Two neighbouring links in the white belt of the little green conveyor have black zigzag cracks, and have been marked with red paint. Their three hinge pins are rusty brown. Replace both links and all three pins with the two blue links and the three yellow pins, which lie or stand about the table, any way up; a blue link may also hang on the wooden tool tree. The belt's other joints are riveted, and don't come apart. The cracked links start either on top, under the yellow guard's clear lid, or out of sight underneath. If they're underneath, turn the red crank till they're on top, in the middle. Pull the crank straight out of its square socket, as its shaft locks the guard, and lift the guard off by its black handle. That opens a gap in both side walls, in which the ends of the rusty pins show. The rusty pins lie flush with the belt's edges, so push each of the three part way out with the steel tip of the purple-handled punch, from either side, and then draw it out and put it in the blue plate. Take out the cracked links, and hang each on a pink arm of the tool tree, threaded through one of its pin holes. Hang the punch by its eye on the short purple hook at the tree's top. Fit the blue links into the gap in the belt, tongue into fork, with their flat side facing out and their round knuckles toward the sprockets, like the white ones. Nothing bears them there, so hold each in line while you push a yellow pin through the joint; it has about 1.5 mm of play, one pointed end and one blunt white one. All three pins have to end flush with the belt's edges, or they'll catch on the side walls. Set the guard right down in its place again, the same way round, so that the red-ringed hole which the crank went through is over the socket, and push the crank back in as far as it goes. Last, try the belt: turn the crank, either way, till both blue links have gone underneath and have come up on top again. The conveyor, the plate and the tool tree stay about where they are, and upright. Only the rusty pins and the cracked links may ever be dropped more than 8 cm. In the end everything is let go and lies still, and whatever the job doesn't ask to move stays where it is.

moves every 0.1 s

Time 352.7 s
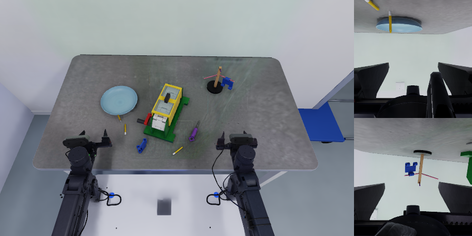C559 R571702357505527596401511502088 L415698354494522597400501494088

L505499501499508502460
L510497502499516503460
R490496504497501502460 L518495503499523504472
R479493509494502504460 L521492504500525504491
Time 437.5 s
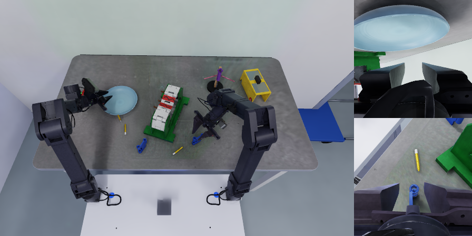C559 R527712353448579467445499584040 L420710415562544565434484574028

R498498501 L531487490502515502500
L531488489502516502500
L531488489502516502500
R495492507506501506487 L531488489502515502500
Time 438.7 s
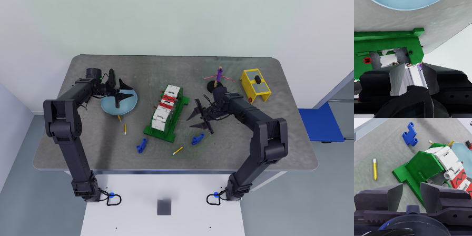C559 R517698365421561499459448575028 L453696407583548527486470594028

R487489523519502515500 L530490487500515501500
R487491524520502515500 L529490487500515501500
R488492523520502515500 L529490487500515501500
R488494523520502515500 L529490486500515502500
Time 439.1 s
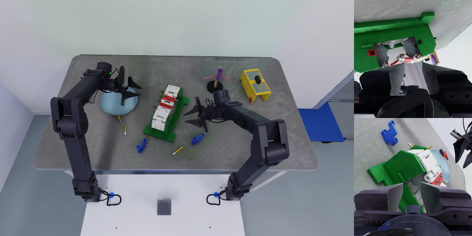C559 R513697371411545513472427563028 L465691404585551513505467594028

R488495524520502515500 L529491486500515502500
R488499524521502515500 L529496486500515502500
R488499523521502515500 L528501487500515503500
R488499521520502514500 L521512489499512503500
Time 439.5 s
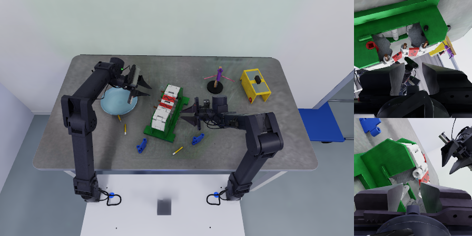C559 R508700378406525523488413547028 L476689401585553498524464590028

R490497518519501513500 L513518491498508502500
R492496514516501511500 L507519494498505502500
R496493508511501507500 L504511496499503501500
R496494506510500505500 L502508496
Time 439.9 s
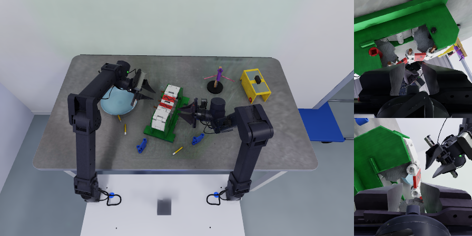C559 R505700383404511527499406535028 L479695400584554493530465589028

R496497506509500505500 L501510497
R496499506508500505500 L501511498
R497496505509500505500 L501509498
R497496505509501504500 L501509498
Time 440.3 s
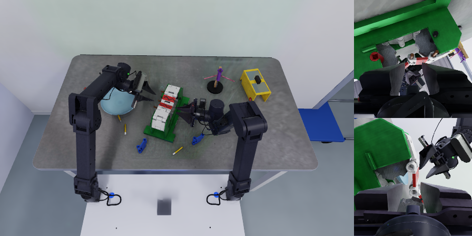C559 R504702385404504528504404529028 L479698400584554493530464588028

R497497504508501504500 L501510497
R497498505508501504500 L501510497
R499497504506501503500 L501508498
R500496503505501502500 L500504498
